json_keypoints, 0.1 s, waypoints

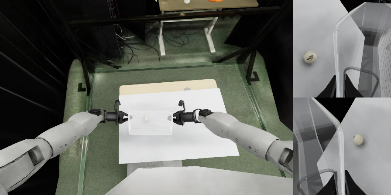R 395 -84 163, 10 89 -45, 55 -42 -72, 11. L 405 160 169, 3 -93 -36, -60 -30 74, 11. Base. Camera 159 56 1043, 40 0 -92, -3 -100 -1
{"right": {"points": [383.0, -190.9, 216.7, 386.6, -77.8, 173.9, 403.5, -90.8, 151.9]}, "left": {"points": [401.6, 272.1, 212.0, 396.1, 155.5, 180.4, 414.8, 164.8, 157.6]}, "base": [0.0, 0.0, 0.000]}

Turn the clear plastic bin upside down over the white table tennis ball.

{"right": {"points": [392.1, -187.1, 217.5, 399.7, -77.4, 168.5, 409.7, -86.5, 153.8]}, "left": {"points": [405.0, 274.5, 210.3, 405.4, 159.5, 174.5, 416.3, 166.1, 159.1]}, "base": [0.0, -0.1, 0.000]}
